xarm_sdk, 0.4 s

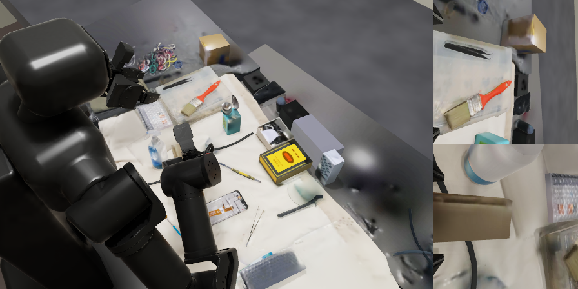R 293 -35 21, 21 53 -83, 94 -34 2, 75. L 365 225 136, 82 -13 -55, -16 -99 0, 105. Camera -42 -571 1028, 38 44 -82, 76 -65 0
right.set_servo_cartesian([293.2, -35.0, 21.4, 178.9, -34.4, 70.5])
right.set_gripper_position(611)
left.set_servo_cartesian([364.8, 225.4, 135.6, -179.7, -56.3, -9.4])
left.set_gripper_position(850)

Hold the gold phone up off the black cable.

right.set_servo_cartesian([291.5, -36.9, 9.3, 179.4, -33.9, 70.2])
right.set_gripper_position(619)
